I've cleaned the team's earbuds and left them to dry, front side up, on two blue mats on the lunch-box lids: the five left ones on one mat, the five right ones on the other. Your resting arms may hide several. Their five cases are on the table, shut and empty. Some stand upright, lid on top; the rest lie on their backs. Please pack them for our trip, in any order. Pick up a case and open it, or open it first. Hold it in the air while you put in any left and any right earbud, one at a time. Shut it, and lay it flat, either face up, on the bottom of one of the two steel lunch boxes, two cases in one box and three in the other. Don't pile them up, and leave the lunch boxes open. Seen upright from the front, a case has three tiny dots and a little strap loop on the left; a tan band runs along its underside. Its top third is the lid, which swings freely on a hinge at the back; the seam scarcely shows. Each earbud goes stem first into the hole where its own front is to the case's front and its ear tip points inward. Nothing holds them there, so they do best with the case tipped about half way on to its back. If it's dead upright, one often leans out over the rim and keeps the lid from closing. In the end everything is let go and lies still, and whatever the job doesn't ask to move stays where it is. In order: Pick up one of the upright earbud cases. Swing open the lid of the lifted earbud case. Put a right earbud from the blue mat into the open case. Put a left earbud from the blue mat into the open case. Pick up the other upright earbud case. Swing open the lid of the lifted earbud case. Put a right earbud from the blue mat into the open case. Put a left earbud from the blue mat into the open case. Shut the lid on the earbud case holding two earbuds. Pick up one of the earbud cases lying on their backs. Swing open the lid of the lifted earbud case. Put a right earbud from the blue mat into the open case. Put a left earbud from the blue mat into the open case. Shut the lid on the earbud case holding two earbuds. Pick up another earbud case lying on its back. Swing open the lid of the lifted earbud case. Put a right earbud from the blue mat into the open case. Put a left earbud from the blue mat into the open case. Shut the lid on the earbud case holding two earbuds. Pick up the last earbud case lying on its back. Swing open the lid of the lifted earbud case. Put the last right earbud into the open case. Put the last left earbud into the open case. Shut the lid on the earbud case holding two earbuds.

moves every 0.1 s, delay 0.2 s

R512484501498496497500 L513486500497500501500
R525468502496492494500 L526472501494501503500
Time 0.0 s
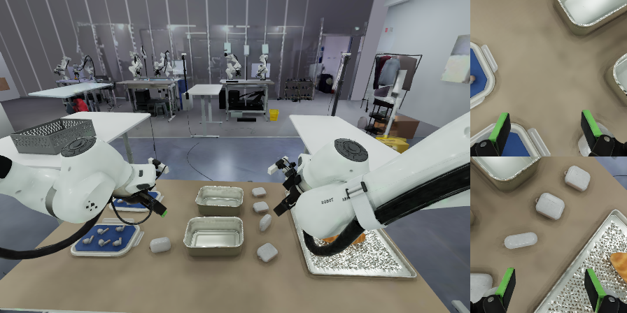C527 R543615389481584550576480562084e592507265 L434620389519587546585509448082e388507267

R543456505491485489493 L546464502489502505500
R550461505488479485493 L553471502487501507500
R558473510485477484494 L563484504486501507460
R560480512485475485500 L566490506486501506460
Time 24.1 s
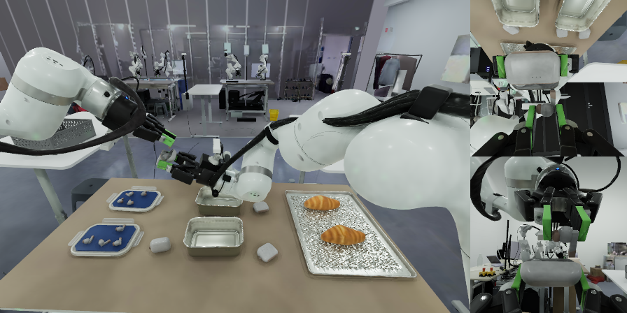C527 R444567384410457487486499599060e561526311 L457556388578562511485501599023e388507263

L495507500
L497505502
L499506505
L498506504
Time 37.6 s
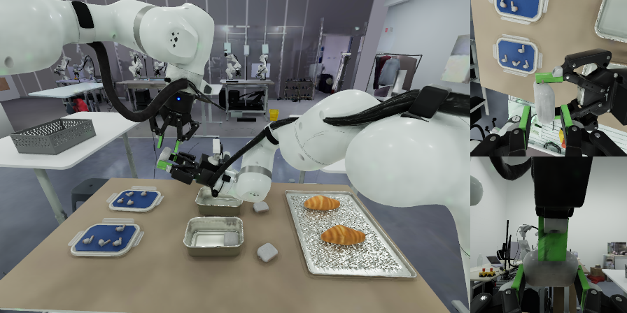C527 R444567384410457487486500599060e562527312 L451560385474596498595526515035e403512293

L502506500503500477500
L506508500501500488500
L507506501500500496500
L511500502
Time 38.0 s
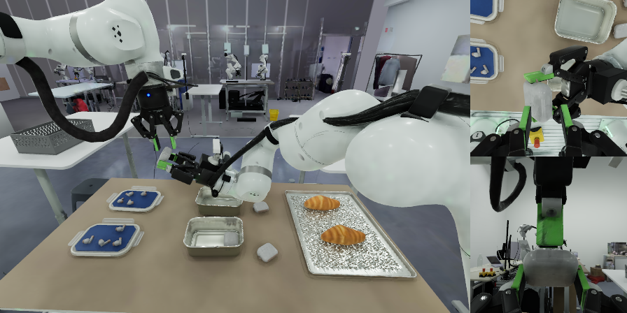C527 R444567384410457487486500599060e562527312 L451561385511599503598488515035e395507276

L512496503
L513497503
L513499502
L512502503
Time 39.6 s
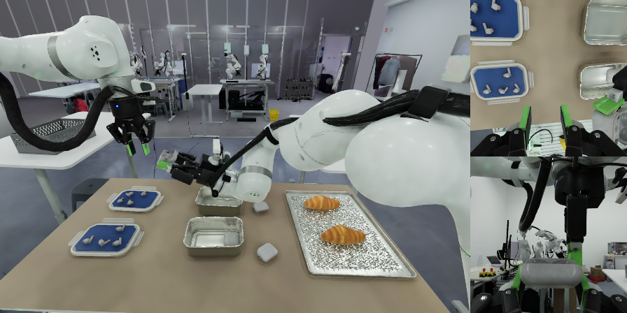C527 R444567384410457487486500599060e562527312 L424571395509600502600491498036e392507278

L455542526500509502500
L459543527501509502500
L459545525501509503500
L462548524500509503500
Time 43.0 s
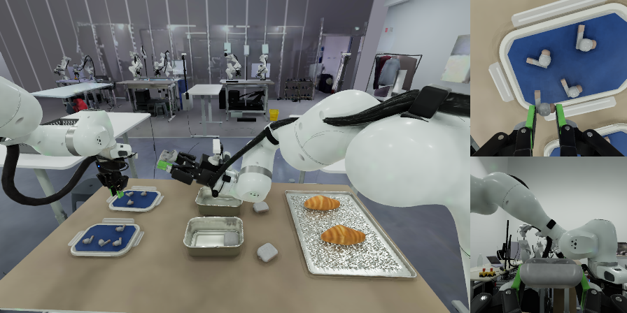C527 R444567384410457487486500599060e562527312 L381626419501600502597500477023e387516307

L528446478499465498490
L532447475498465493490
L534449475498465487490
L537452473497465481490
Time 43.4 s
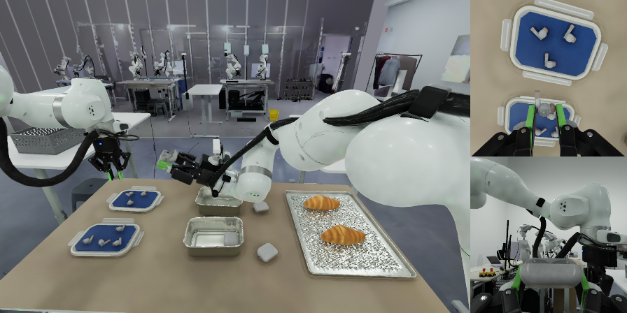C527 R444567384410457487486500599060e562527312 L392601411503600502596497526023e389511293

L539454473496466478490
L543456472493467475490
L544458472490467475490
L547461473487469475490
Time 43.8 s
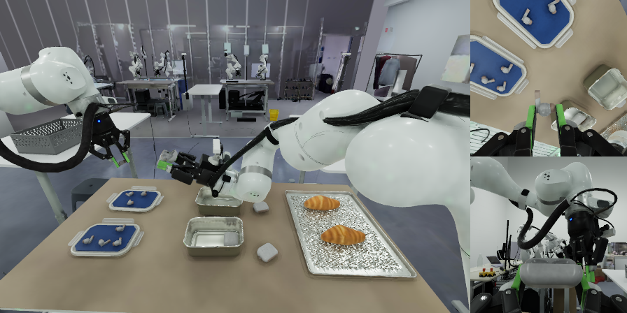C527 R444567384410457487486500599060e562527312 L408580401529596505566476571023e388508278

L549462474485470475490
L553467475482472474490
L557471476481474474490
L560482482484480479490
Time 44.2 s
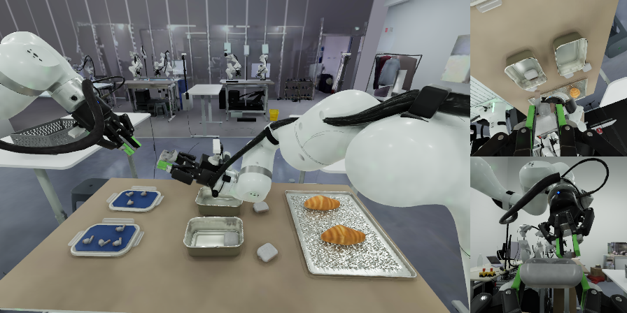C527 R444567384410457487486500599060e562527312 L429563390559580508516478596023e388507265

L561489488488485485490
L544496495493492492490
L525499499497497497490
L506500501
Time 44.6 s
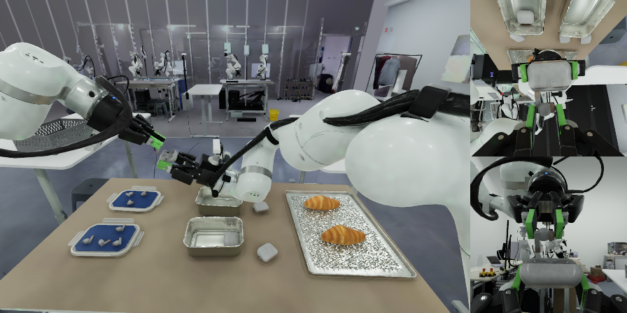C527 R444567384410457487486499599060e562527312 L453556383576564511486499599023e388508257

L503500501
hold
hold
hold
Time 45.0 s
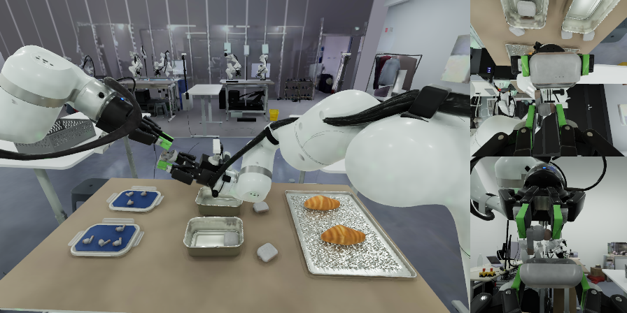C527 R444567384411457487486499599060e562527312 L456556383577563511485501599023e388508257

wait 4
L501505500
L501511501
L499512501
L497509500
L497505497
L499506495
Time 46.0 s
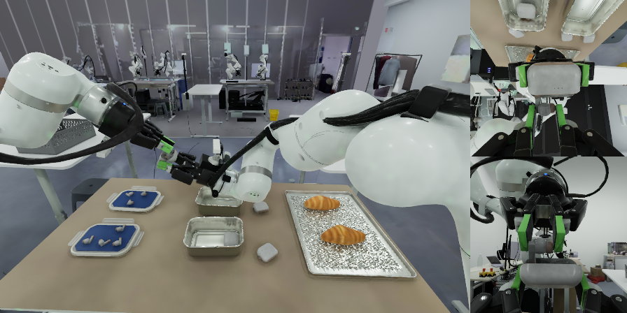C527 R444567384411457487486499599060e562527312 L457559383577563511485502599023e388508258

L498506496
L497506498
L496505499
L496504500
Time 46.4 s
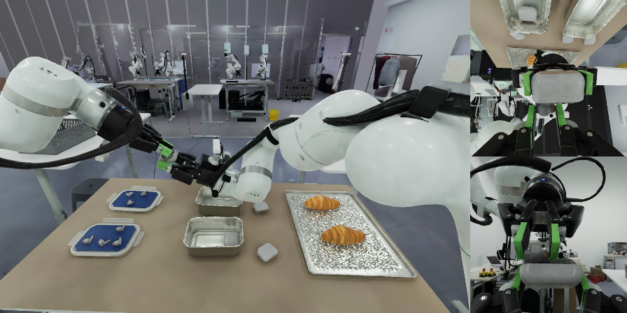C527 R444567384411457487486499599060e562527312 L456561382577563511485502599023e388508257

L497502500500500499514
L498501500500500499507
L495496499500500500507
L492491499
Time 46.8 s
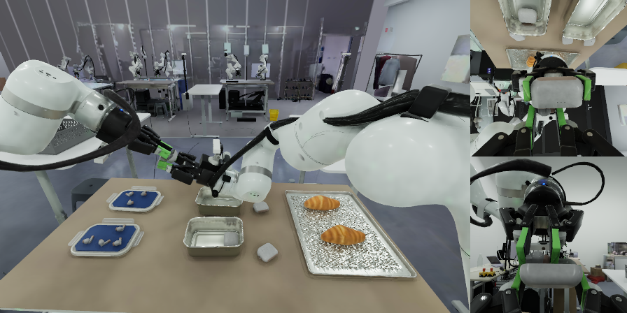C527 R444567384410457487486500599060e562527312 L455562382578562511485502599026e388508257

L472489497505505505500
L456492494510510510500
L442506494515517516500
L442520494519523521500
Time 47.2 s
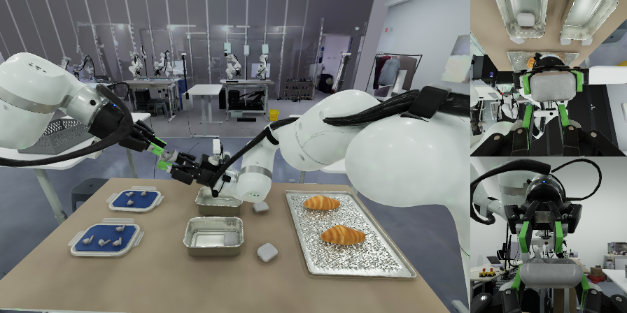C527 R444567384411457487486500599060e562527312 L448559382575565511489495599030e387508256

L447538498519527523500
L451545500518528522500
L458554501515529522506
L462558502514530522506
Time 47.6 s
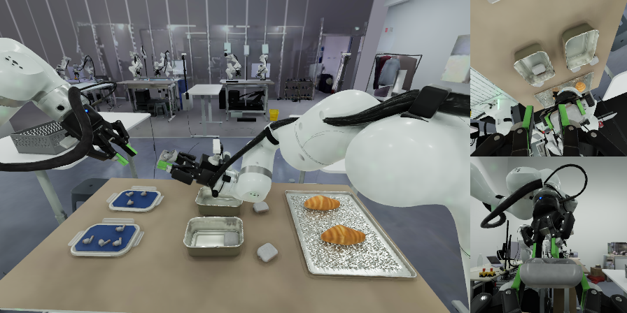C527 R444567384411457487486500599060e562527312 L427567380559580509523473594030e386508255

L469561502511532522500
L472562503510533521500
L475563503507534520500
L478564502505534520500
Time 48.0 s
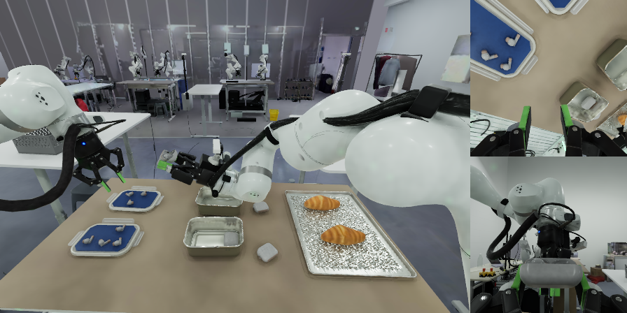C527 R444567384411457487486500599060e562527312 L409594381530595504575474560036e387507261

L483564502502528517500
L488563503501522514500
L491543502501513508500
L496523502501505503500
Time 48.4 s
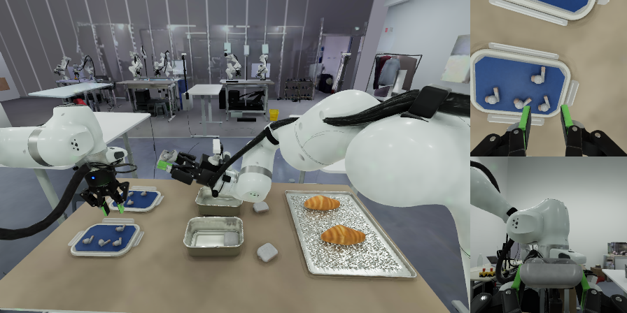C527 R444567384411457487486500599060e562527312 L401621381506600501598494519036e388507272

L498504500
L498501499
hold
hold
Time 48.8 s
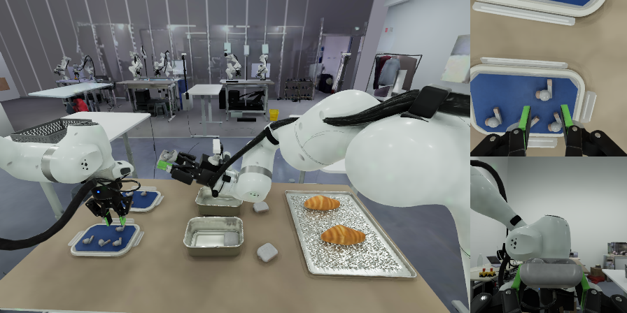C527 R444567384411457487486500599060e562527312 L399630382501600501599499511036e389507278

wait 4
L500510499
L500521500
L500525501
L500519502
L500507501
hold
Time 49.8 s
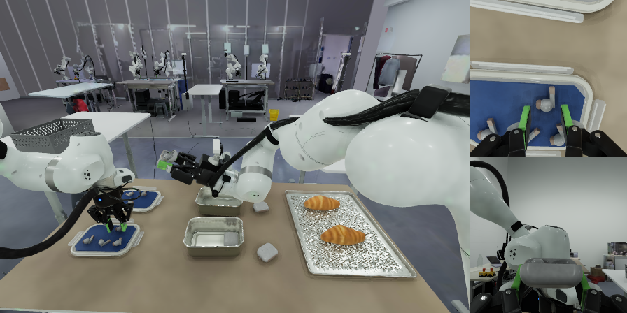C527 R444567384411457487486500599060e562527312 L399637382501600501599499511036e390508282

L500500500500500501463
L500500500500500501463
L500499500500499500466
L501497500500499499475
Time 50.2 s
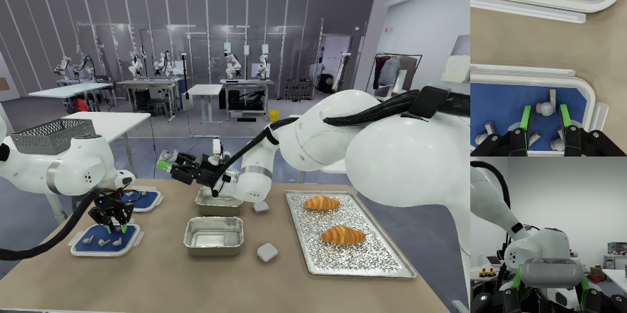C527 R444567384411457487486500599060e562527312 L399639382500600501599500511029e390508283

L502475500500494497477
L504453500500490494477
L508434500499481489477
L513435499498474484490
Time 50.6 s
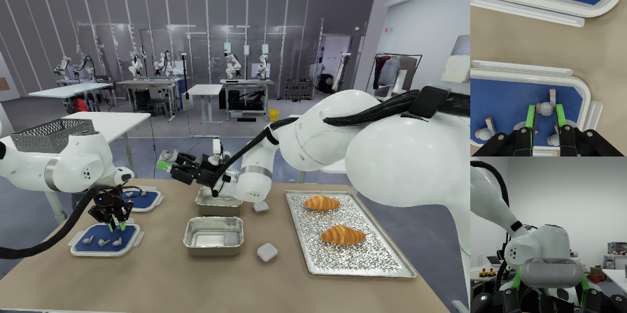C527 R444567384411457487486500599060e562527312 L400633382503600502599497517023e389508279

L519439501496470482490
L523439502494469481490
L528438502492470481490
L530440503490471480490
